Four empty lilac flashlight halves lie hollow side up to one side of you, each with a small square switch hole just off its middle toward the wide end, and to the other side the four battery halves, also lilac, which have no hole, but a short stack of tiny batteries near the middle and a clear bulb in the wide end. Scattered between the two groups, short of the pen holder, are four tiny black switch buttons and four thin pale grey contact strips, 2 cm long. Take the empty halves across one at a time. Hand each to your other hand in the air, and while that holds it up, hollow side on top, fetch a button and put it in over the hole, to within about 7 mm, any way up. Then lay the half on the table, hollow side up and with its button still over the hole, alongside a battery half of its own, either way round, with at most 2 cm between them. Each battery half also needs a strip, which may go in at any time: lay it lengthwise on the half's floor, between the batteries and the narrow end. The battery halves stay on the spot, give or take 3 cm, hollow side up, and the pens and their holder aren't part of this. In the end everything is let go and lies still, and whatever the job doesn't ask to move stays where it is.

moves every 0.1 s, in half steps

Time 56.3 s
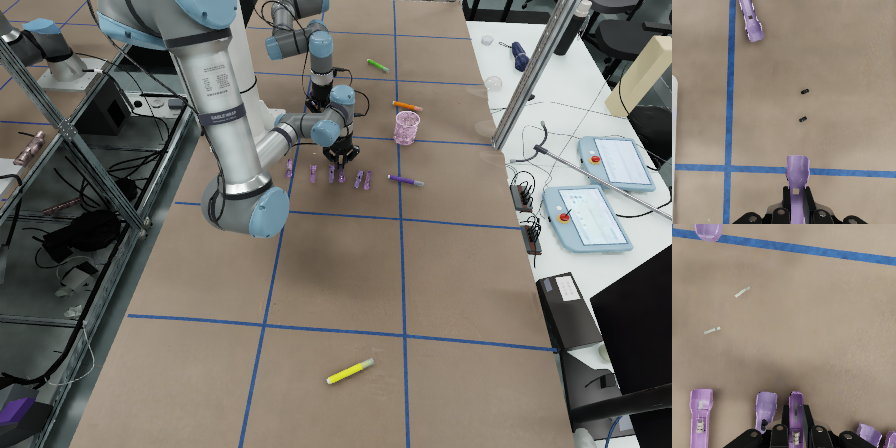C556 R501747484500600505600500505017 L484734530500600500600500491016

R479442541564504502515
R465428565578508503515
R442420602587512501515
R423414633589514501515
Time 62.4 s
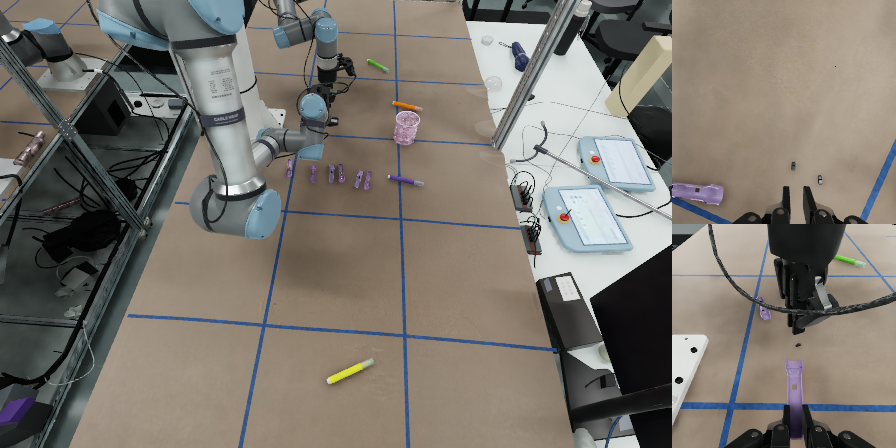C556 R484732524506576564600500491016 L488737558500600500530500405017

hold
hold
hold
L504506499
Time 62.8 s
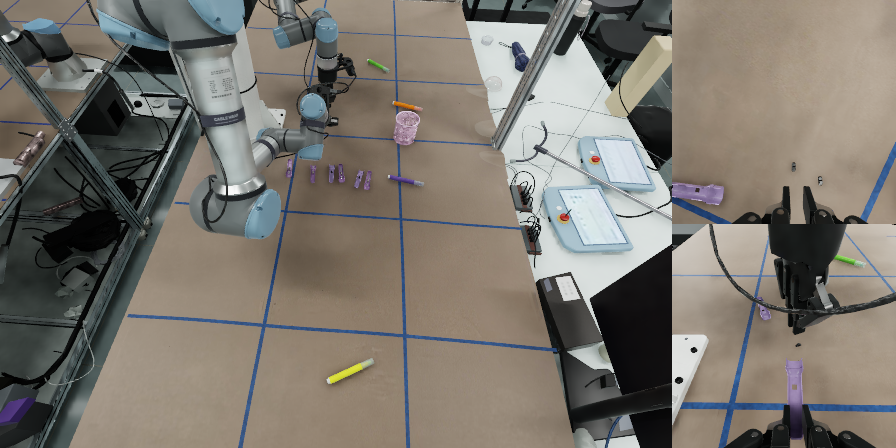C556 R484732524506576564600500491016 L488737558500600500531500405017

L508512501500502500500
L513532503
L513550503
L510562502
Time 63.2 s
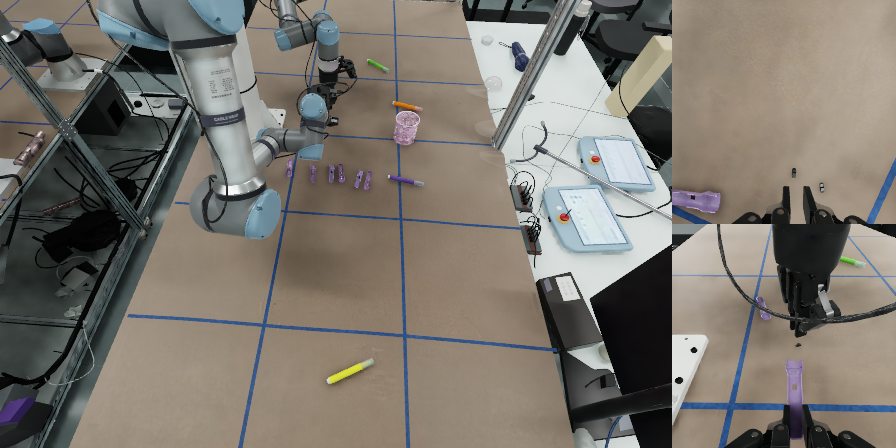C556 R484732524506576564600500491016 L489740558500600500531501405017

L507570502
L504562502
L500552500
L497538500
